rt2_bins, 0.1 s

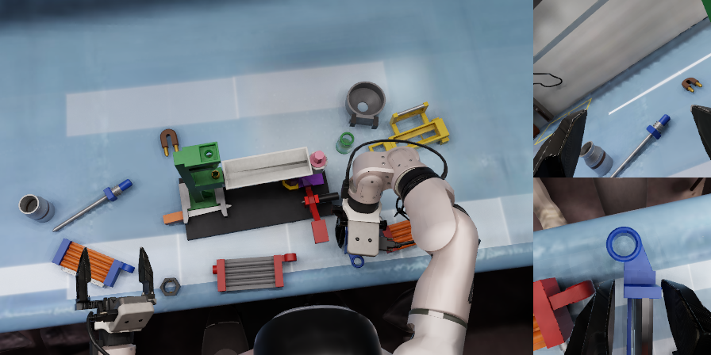R 212 -128 33, -49 10 -86, 19 98 0, 33. L 213 259 150, 100 2 -2, 0 -85 -53, 80. Camera 86 37 952, 28 -3 -96, -10 -100 0

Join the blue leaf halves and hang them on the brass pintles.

0 127 128 126 128 128 128 153 128 128 128 128 128 128 10
